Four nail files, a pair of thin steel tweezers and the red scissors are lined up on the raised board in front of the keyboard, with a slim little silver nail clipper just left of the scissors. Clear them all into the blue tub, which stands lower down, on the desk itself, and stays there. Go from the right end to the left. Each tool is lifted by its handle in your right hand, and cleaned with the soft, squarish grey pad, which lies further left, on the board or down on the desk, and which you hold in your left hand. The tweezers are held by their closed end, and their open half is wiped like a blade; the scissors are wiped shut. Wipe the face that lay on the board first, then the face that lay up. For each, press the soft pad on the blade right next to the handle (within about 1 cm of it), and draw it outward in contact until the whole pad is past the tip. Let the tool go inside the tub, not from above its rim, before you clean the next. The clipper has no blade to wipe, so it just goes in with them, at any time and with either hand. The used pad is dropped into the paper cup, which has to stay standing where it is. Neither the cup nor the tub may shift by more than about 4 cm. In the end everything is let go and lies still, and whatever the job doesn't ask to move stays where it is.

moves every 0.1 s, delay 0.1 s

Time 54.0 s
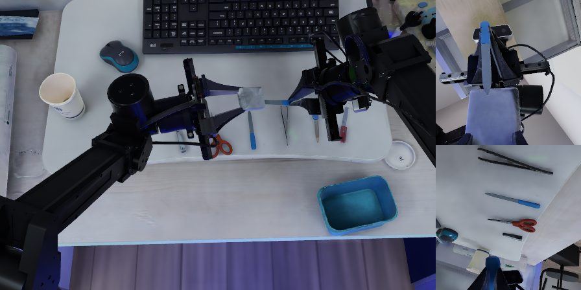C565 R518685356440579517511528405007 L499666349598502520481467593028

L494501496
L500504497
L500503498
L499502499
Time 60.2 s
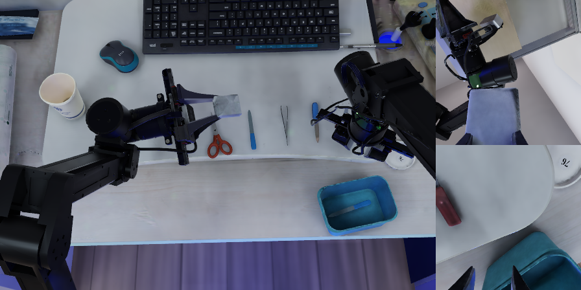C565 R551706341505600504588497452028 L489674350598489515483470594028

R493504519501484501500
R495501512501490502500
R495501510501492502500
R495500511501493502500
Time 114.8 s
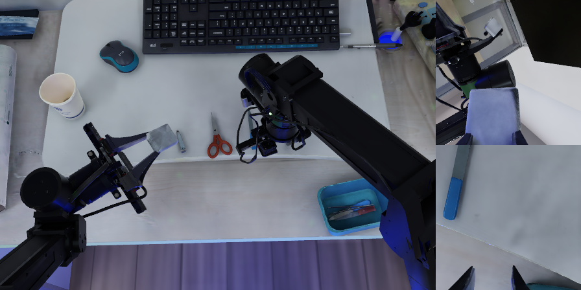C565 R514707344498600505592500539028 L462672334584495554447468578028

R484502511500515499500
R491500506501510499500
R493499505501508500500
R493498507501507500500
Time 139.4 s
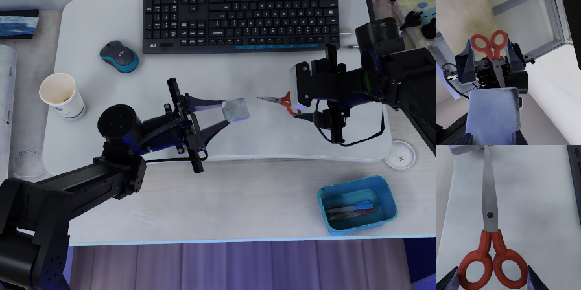C565 R521689359427566515496474596049 L494677350596495526473468591028

R498495497501493504490 L510501501499505500490
R496495497500497504490 L511501502499505501490
R495496498500498504490 L512502501499505501490
R495496498500498504490 L510503500499504501490
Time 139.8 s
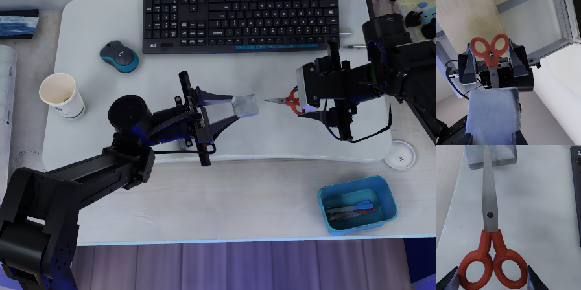C565 R523689359425565512491471595049 L498677352597495522478468592028

R496495498500498504490 L509503500499504500490
R497497499 L508502500500504500490
R498498499 L508502500500504500490
L508500500500503500490
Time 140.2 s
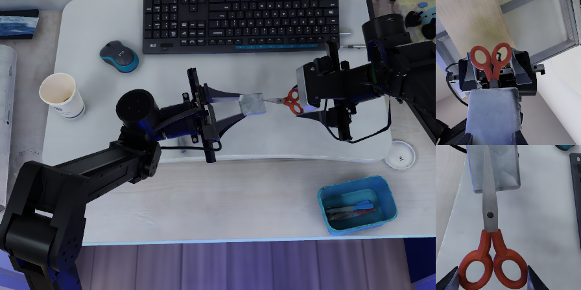C565 R522688358423563511490471595049 L501678353598495518481468593028

L505500499
L503501498
L501501498
L501501497
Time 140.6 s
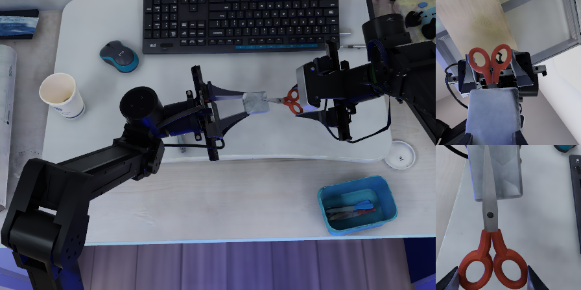C565 R521687358423562511490471595049 L502678353598495517482467593028

L501501497
L501501497
L501501498
L501501498
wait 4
L509498500500499504490
L519497500499498507490
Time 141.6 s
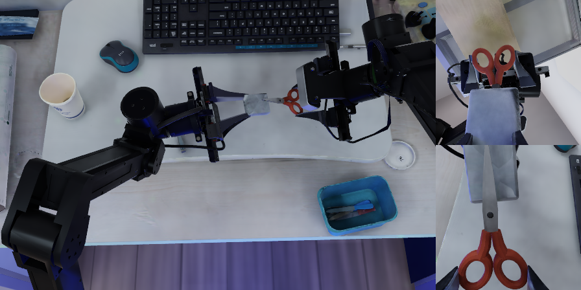C565 R521687358423562511490471595049 L503678353599496516483468593028

L518493500500497506490
L512492501501497503490
L504494503
L502495502
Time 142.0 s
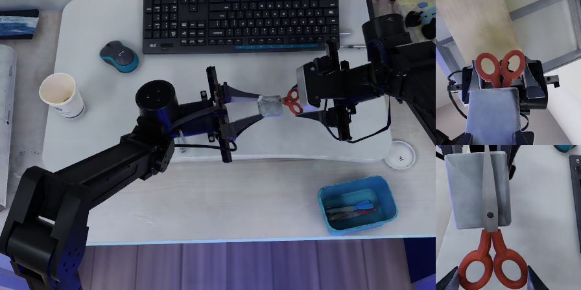C565 R521687358423562511490471595049 L509678352598502517484470594028

L497492501
L494490500
L489485498
L485483495
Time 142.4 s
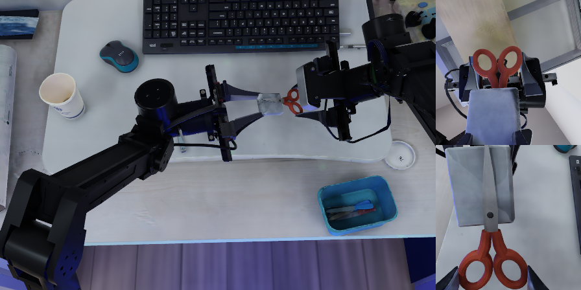C565 R521687358422562511490471595049 L508676352598502518483470594028

L482481493
L482480492
L481479492
L481479492
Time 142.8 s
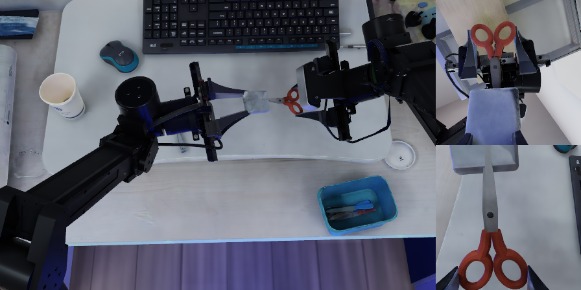C565 R521687358422562511490471595049 L501669349598502519482470594028

L490481493502500503490
L500483494501499507490
L513488498500497511490
L521492500500496513490
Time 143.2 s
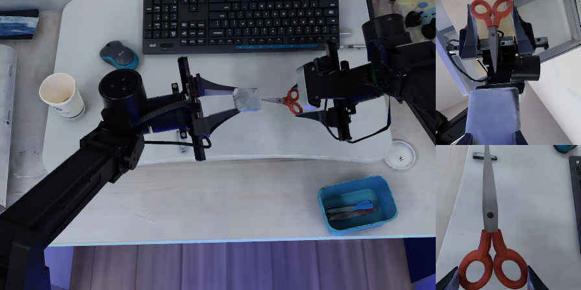C565 R521687358422562511490471595049 L499662347598507519484468593028

L525508505500496509490
L525520510500497504490
L520522512
L515518512
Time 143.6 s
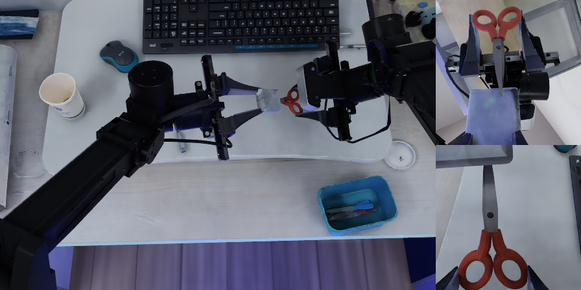C565 R521687358422562511490471595049 L508666348596517521485468594028

L513514512503499499490
L505513510
L497511507
L495503505
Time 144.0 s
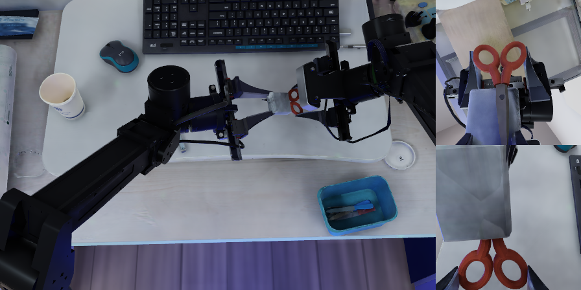C565 R521687358423562511490471595049 L512673351596517522485468593028

L496502504
L495499502
L492496500
L486491498
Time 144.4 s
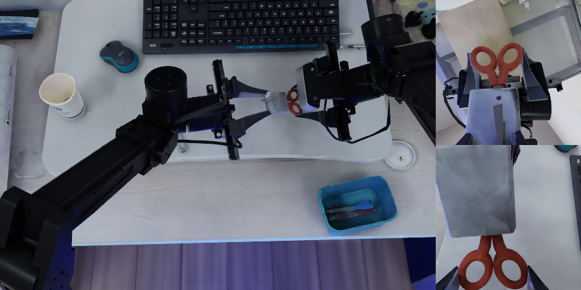C565 R521688358423562511490471595049 L511673351596516522485467593028

L482486496
L479483495
L478482494
L478482494
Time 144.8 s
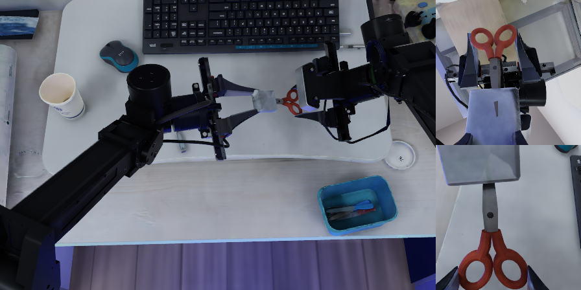C565 R521688358423562511490471595049 L505668349596516522484467593028

L478483493
L486490495
L494496497
hold
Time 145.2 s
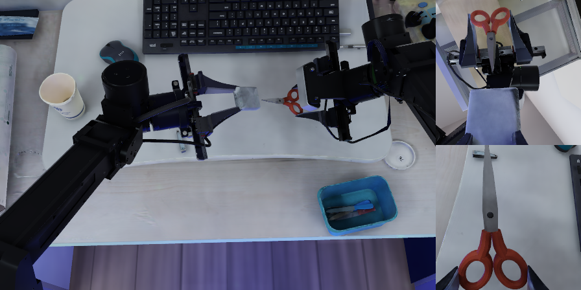C565 R521688358423562511490471595049 L499663347596516523483467593028

hold
hold
hold
hold
hold
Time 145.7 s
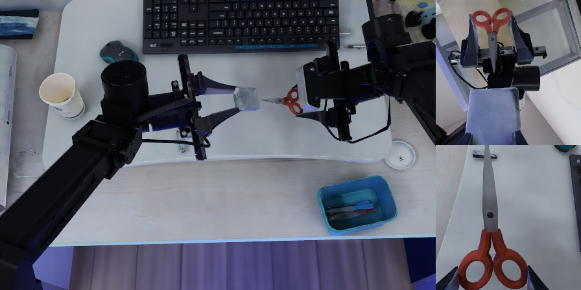C565 R521688358423562511490471595049 L498663347596516523484467593028

hold
R509503490499500495490
R519507480498500490490
R526509474497501486490
R528509474497501484490
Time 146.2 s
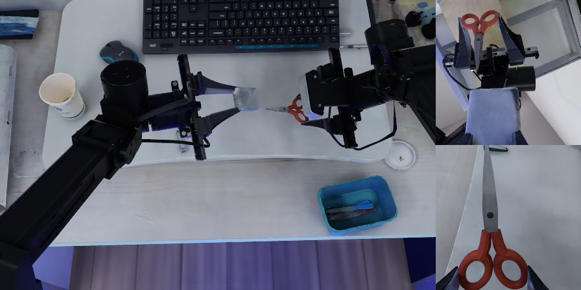C565 R525689353427567509488474596049 L498663347596516523484467593028

R528510473497500484490
R528511472497500484490
R529511473497500484490
R529510473497501484490
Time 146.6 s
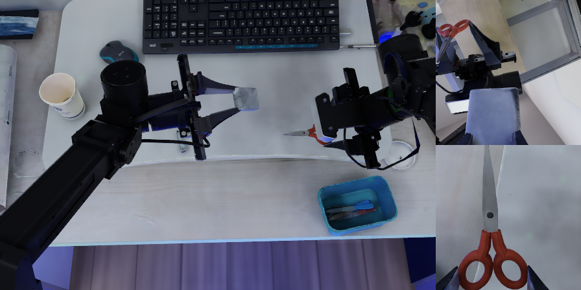C565 R534692343440580506484481597049 L498663347596516523484467593028

R529510473497501484490
R529510473497500484490
R529511473497500484490
R529511472497500484490
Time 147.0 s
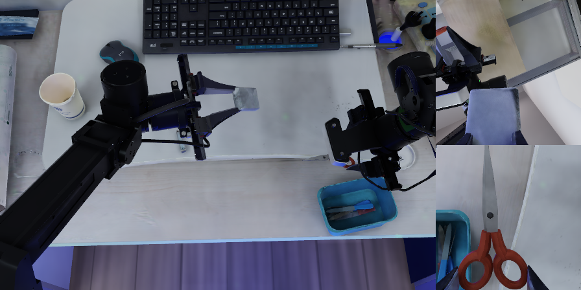C565 R544695333455589503481487597049 L498663347596516523484467593028

R529513473497500484490
R528516475497500484490
R525524479497500484490
R521529483497500484490
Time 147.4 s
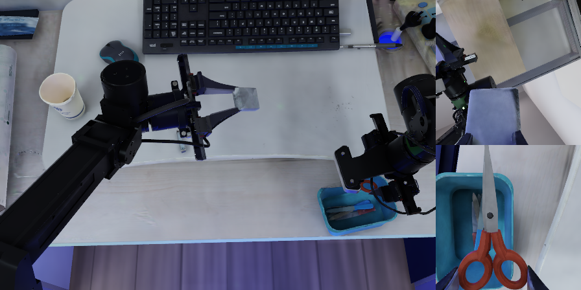C565 R553700323471596499479495598049 L498663347596516523484467593028

R515531491498501486490
R509528497499501489490
R507524500500501491490
R505520500500501494490
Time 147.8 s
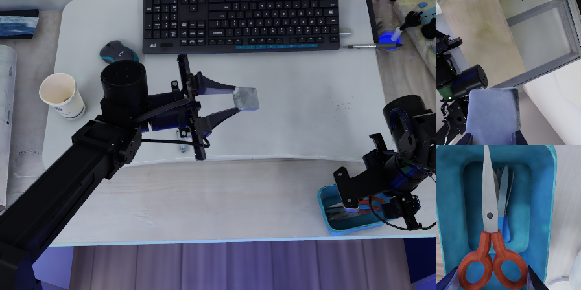C565 R557710319484599496478501598049 L498663347596516523484467593028

R505516501500501496490
R504514501
R504512500
R504511500
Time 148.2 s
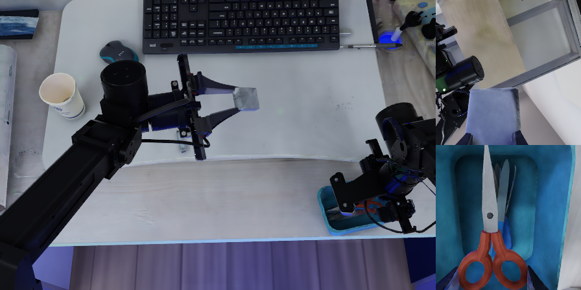C565 R558716319487599496479501598049 L498663347596516523484467593028

R504510500
R504510500
R504507500
R504505500
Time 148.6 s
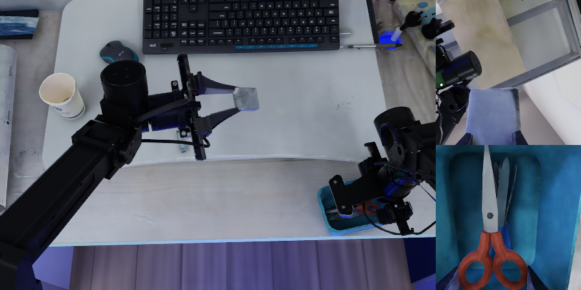C565 R558719319487599496479501598049 L498663347596516523484467593028

R504505499
R504505499500500497514
R504504499500500497506
R504503499
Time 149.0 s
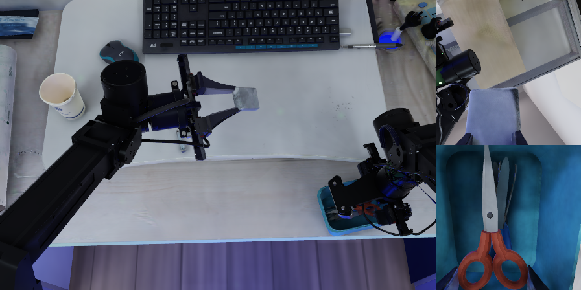C565 R557720319487599496478501598053 L498663347596516523484467593028

R505503499
R505502499
R504502499
R504502499
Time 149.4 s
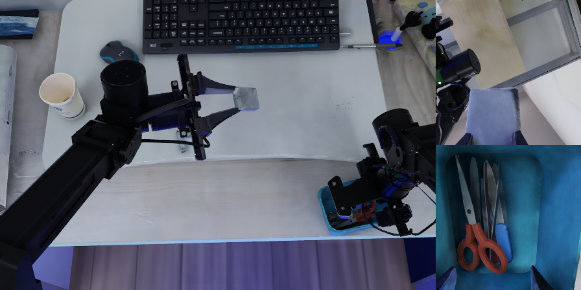C565 R557720319487599496478501598055 L498663347596516523484467593028

R503501499
R502501499
R502501499
R501501499
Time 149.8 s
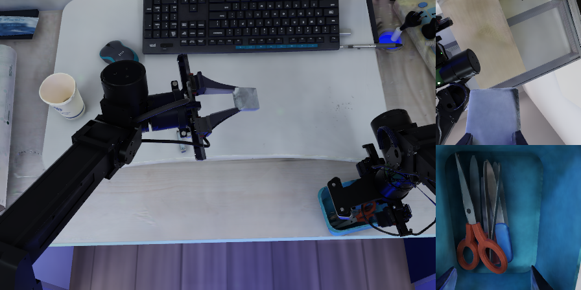C565 R558720319488599497478501597055 L498663347596516523484467593028

hold
R501486499500502500479 L492500501498498501490
R500470499500503501479 L483500503497496502490
R498459501501504502487 L478500503496494502490
R497471501501503502500 L485502502497496501490
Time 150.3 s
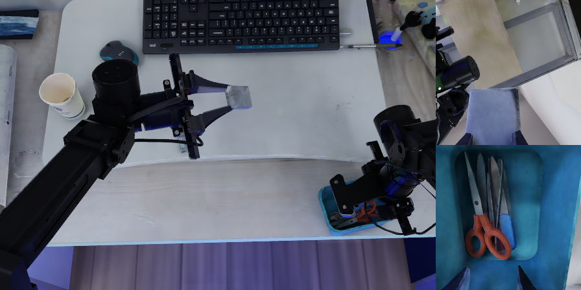C565 R559714319490599496480502598035 L494662348595518526481468593028

R488475502501508504500 L483503503496495502490
R480471505502513505500 L477503504494494502490
R480472506503512505500 L478502503495494502490
R474481506502513506500 L476503504495493502490
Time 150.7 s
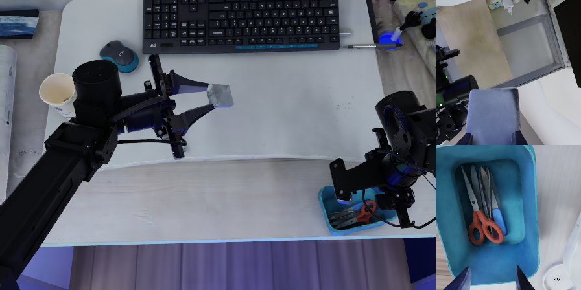C565 R556704321488599500491499600034 L486662349593521531475472593028

R467488508502515506500 L472503504493492503490
R460492512503516507500 L466503506493491503490
R459496514503517507500 L465503506493490503490
R460498514503517507500 L466501505493491503490
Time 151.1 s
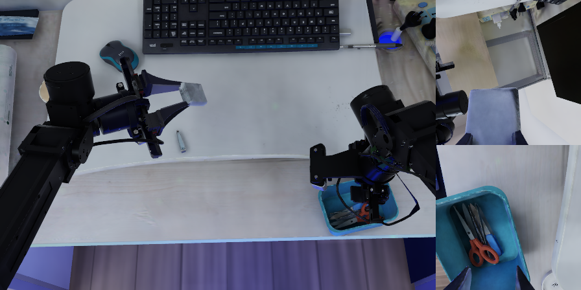C565 R545701323485599504508497600034 L475663350588526539466478591028

R460499514504517507500 L466500505493491503490
R461499515504517506500 L465501506493491504490
R461498516504517506500 L466502505492491503490
R461497516505517507500 L466503506492490503490
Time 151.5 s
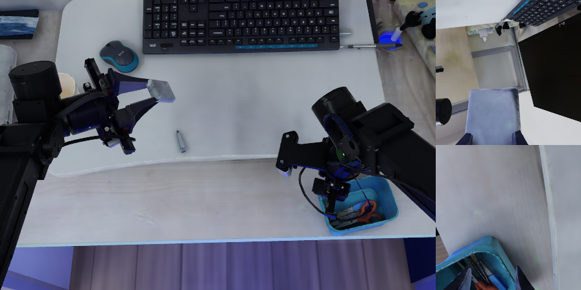C565 R532703327482598510528495596034 L462662352582533547456484588028

R461497515505517507500 L466504506493490503490
R460497516504517507500 L465504508493490504490
R460498516504517506500 L465506509492490504490
R460498515504517506500 L465508510492490504490
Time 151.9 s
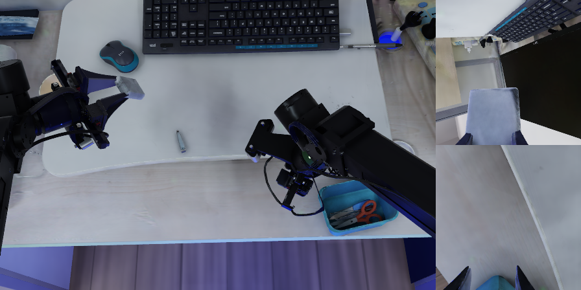C565 R519704331481597517547493588034 L448662355574539554445489583028

R460497515504517507500 L466510511491490503490
R460496515504517507500 L467510512492490503490
R460496515505517507500 L467511513492490503490
R460497514505517507500 L467512514492490503490
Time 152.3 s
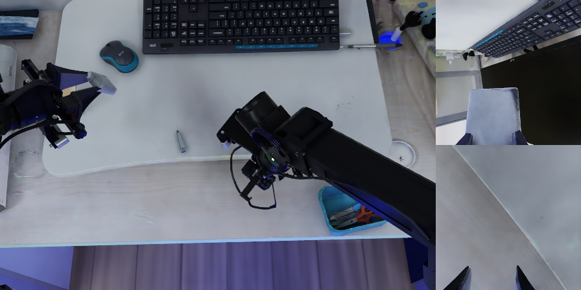C565 R505706335482595525564492577034 L436664358566547559436494576028

R460497515504517507500 L467512515491490503490
R460496515504517507500 L468513515491491504490
R461496514504517507500 L468513515491490504490
R462497512504517506500 L468514515492490503490
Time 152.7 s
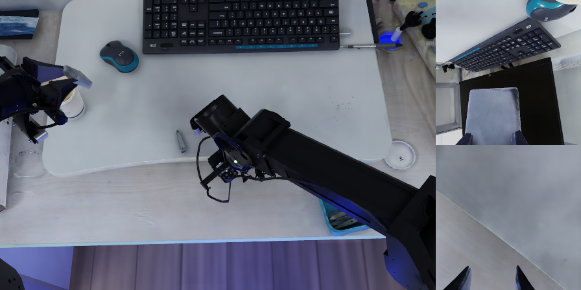C565 R491707340483593532578493562034 L424667364556555562427498568028

R463497512503517506500 L468514514492490503490
R466497511503515506500 L471515513492490502490
R471496510503513505500 L476515510492491502490
R476495508503511504500 L481513508493493501490
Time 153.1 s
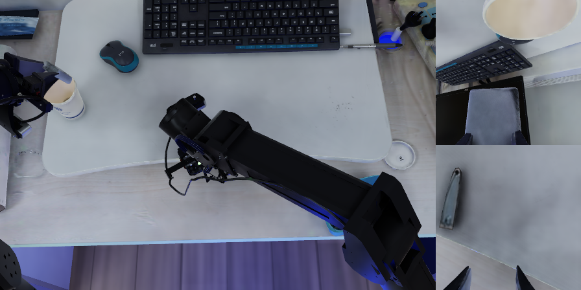C565 R479709344486591538589495545034 L413671369547561563420499560028

R485494505502507504500 L488509505495496501490
R487494504502505503500 L492511503496496501490
R486494506502505503500 L494512502496496501490
R486495505502505503500 L494513502496496501490
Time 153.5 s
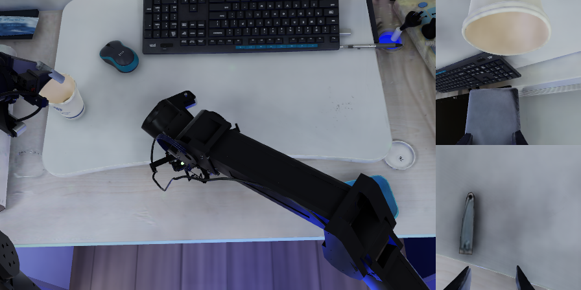C565 R473709346488590541593496537034 L409673371543565563417501556028

R488495503501504503500 L494513502496496500490
R489494504502504503500 L495513502497496500490
R489493504502503503500 L495512502497496500490
R489494503502503503500 L495511502497497501490
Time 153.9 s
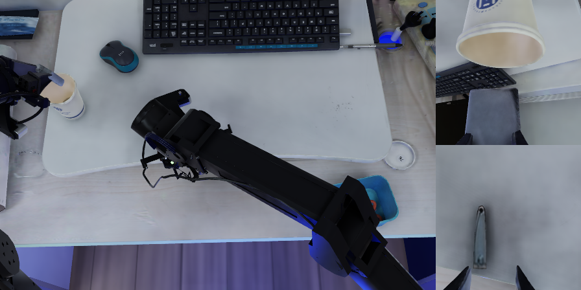C565 R470710347489590542595496532034 L407676372541566563415501553028

R490494502502503503500 L495510502497497501490
R493494502502502502500 L496509501497498500490
R495493502 L497506501
R496493502 L498505500
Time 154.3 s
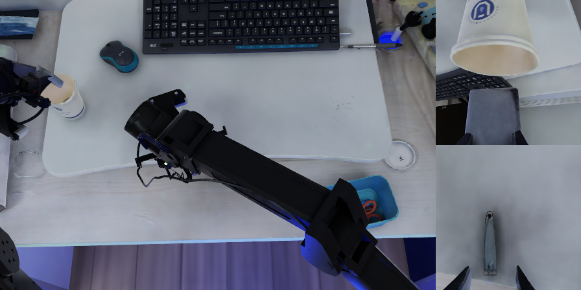C565 R468710347490590543596497529034 L406678372539568562414502552028

R496493501501500503500 L499504500
R496493501501500503500 L499503500
R496493502502500503500 L499504500
R495492502502500503500 L499503500
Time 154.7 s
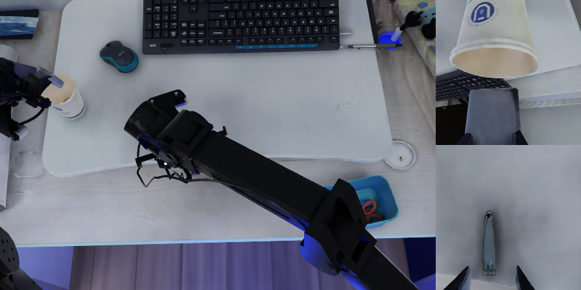C565 R468711347490590543596497529034 L406678372539568562414502552028

R497493501 L499502500
R498494500
R499497500
hold
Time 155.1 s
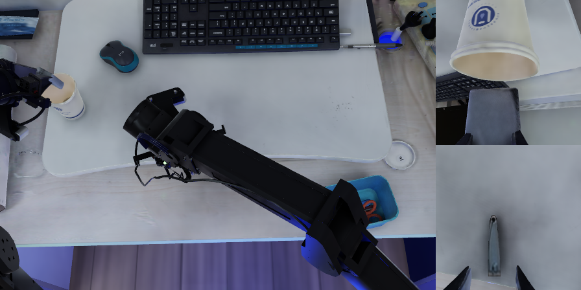C565 R467709348488589544596498529034 L406679372539569562414503551028

hold
hold
hold
R497505507500498500500 L500509501
R494511515500497500500 L501519503
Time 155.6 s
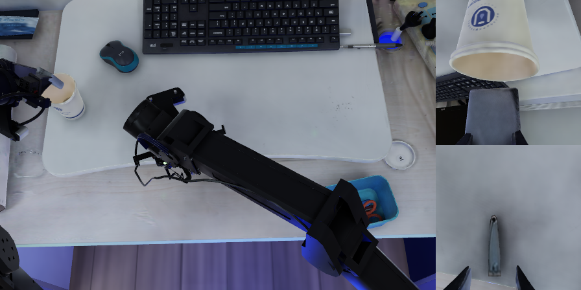C565 R467709348488589545596499529034 L406679372539569562414503551028

R496517512499497499500 L500526503
R501522503498498498500 L500526502
R502516500 L501516501501500501527
R498509499 L501507502502500501527
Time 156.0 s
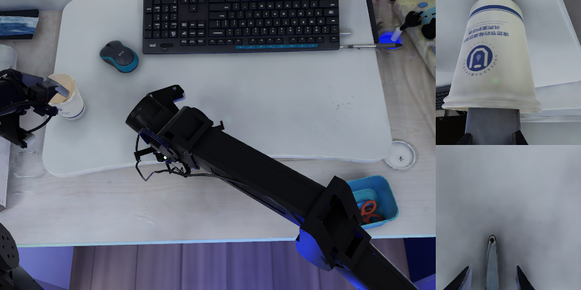C565 R466714352488589544595498530034 L406688372539569561414504550030

R498503500500499500466 L501500502502500501522
R499503499499499500466 L501499501501500500506
R499503499499499499480 L501498500
R499503499499499500491 L501497500
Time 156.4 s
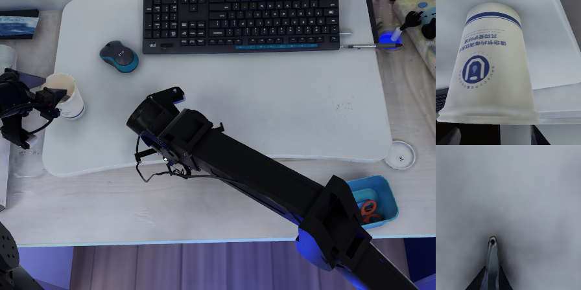C565 R466714352487589545595499530009 L406689373538569562413503550054

R500504499499499499491 L500483498
R500505499499499499491 L500468497
R500503499 L500471497
R502489498 L495476487
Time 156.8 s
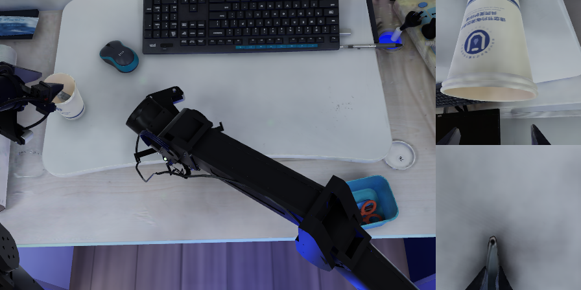C565 R466714352487589544595499531009 L406683373538569562413502550054

R503474497 L490479478
R508468494 L488479475
R512475491 L491482479
R513481492 L494489483
